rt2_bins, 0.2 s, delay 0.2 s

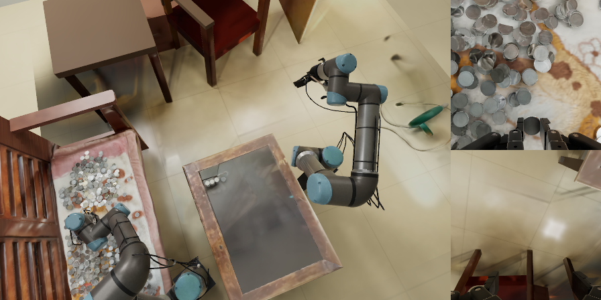R 373 -540 438, 50 -3 -86, 2 100 -3, 87. L 543 678 43, 8 0 -100, 100 -4 8, 23. Camera 6 259 1505, 28 -24 -93, -64 -76 0

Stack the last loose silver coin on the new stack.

0 128 128 128 128 128 128 0 138 87 134 127 130 123 255
